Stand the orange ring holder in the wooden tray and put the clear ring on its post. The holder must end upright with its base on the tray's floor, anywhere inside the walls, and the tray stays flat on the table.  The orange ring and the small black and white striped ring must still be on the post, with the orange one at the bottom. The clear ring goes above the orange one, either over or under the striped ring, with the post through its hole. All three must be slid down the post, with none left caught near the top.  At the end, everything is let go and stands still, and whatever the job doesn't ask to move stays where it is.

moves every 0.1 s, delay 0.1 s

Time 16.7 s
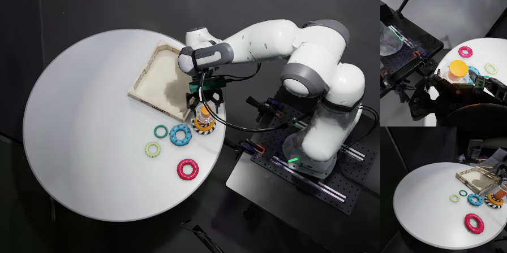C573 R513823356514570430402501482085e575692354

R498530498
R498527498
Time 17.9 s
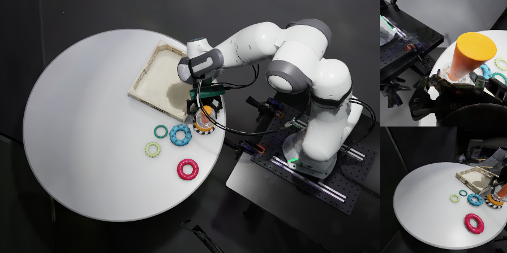C573 R514838356513570430402501482085e568698359

R496504499
R496503500
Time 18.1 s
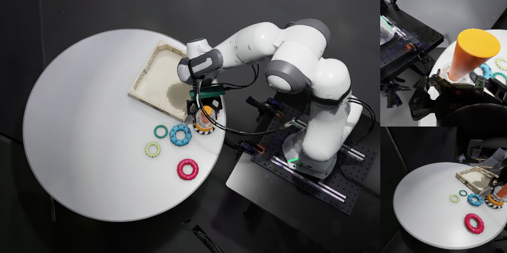C573 R514838356514570430402501482085e568699359

R496502500
R497503500
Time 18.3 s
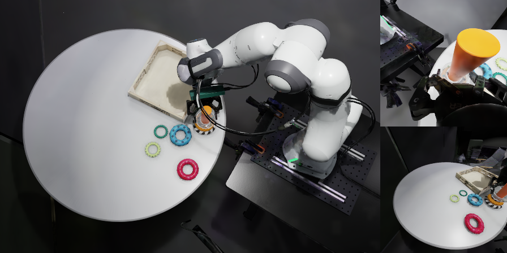C573 R513838356513570430402501482085e568699359

R498503500
R499502500
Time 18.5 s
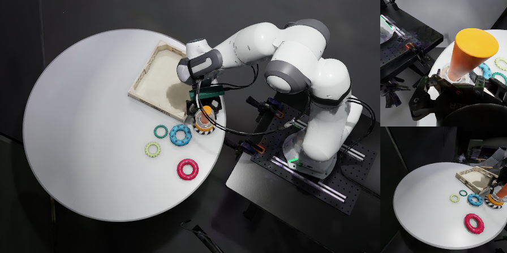C573 R513839355513570430402500482085e567699359

hold
hold
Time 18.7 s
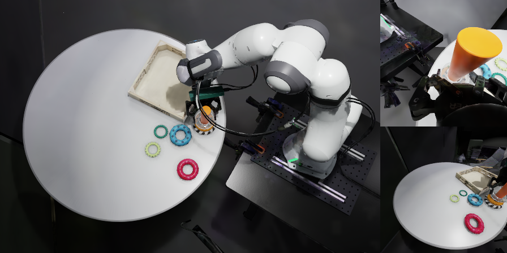C573 R513839355513570430402500481085e567699359

hold
R501500501500500499514
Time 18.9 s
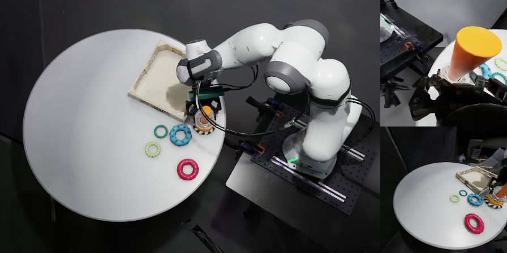C573 R513839356513570430402500481085e567699359

hold
hold
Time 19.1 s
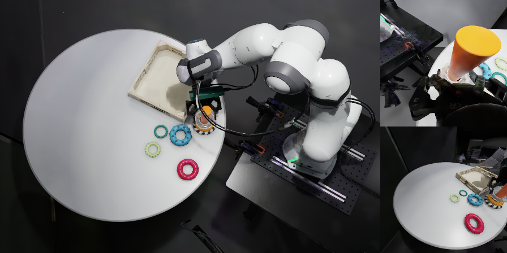C573 R513839356513570430402500482088e567699359

hold
hold
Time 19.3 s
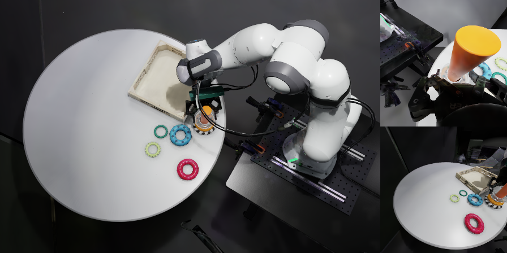C573 R513839356513571430402500481088e567699359

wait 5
R501484500
R501469501
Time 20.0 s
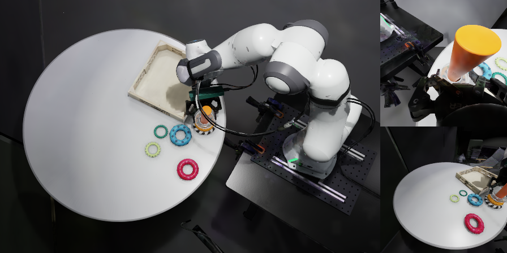C573 R513839356513570430402500481088e567699359

R501452501
R502439502
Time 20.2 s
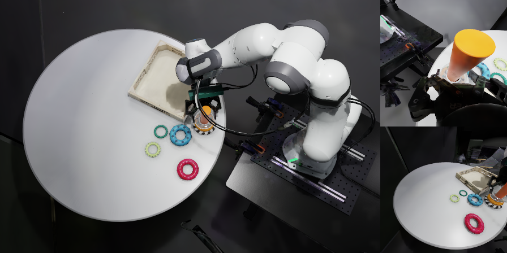C573 R512835356513569429402500482088e568698358

R504438502
R506443502
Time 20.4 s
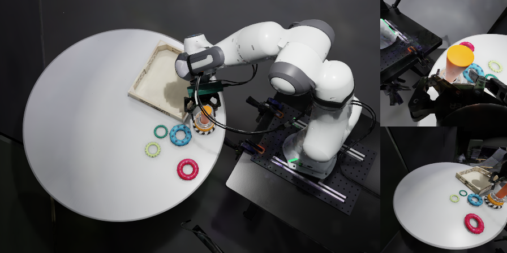C573 R510825356513569429402499482088e572694355

R508461500502500500474
R510478499502500499474
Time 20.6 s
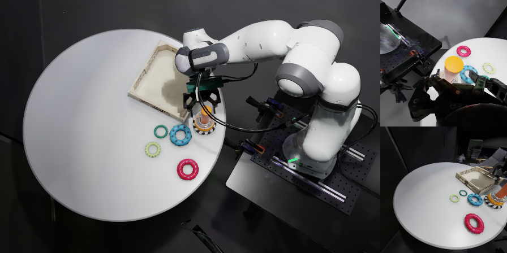C573 R510819357512570429402499482085e574692353

R511490498501500499476
R512496498501500498486
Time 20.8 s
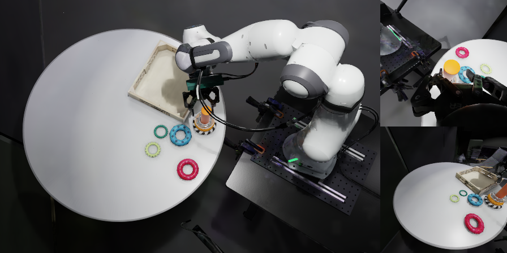C573 R510818357512570430402499482065e576691353

R512497498
R510496498
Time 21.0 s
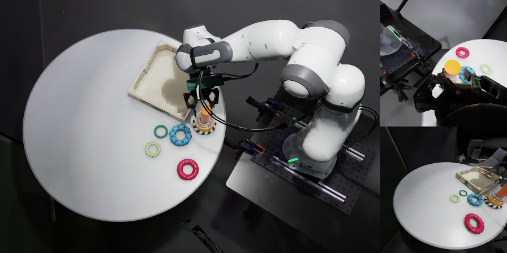C573 R511818357513570430402500482061e576691352

R508495499
R506495499
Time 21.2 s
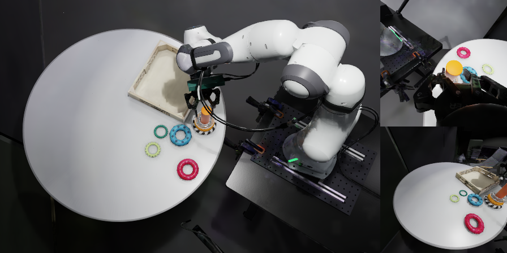C573 R512818356513570430402500482061e576690352

R504495500
R502497500
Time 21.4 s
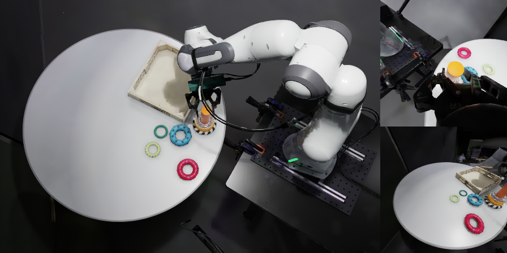C573 R513817356513571430402501482061e577690352

hold
hold
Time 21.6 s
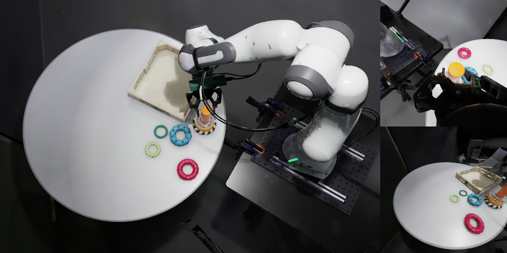C573 R513817357513571431402500482061e578689351

R499502499
R498502499
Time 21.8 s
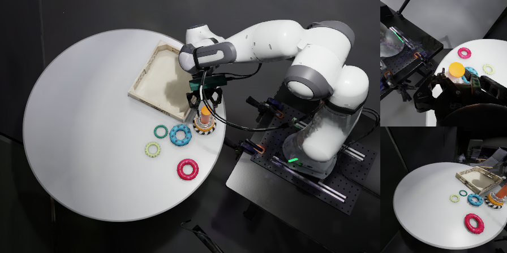C573 R513817356513571430402500482061e578689351

R498501500
R498501500
R498501500
R498501500
R498501501
R498502501
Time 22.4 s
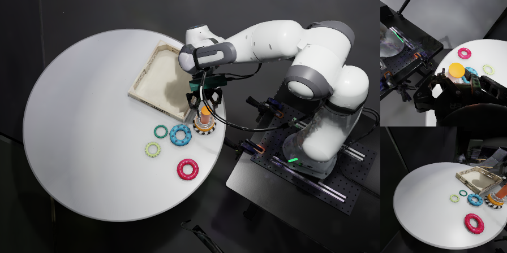C573 R513817356513570430402501482061e578689351

R499502501
R499502501
R498502501
R498502501
R498501501
R498501501
hold
